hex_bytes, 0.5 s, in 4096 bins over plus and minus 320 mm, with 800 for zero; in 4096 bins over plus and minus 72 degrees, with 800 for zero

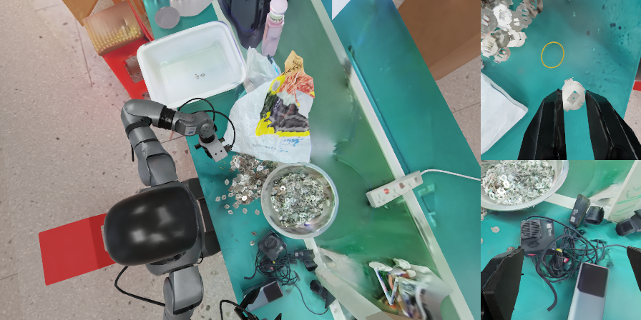R 75 662 -276, 62 59 52, 64 1 -77, 80. L -99 810 164, 10 91 -40, -84 -14 -53, 16. Camera 875, 0 98 18, 100 0 0

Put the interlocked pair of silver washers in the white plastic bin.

8008008008008008000005E362F5C995671664AFFF
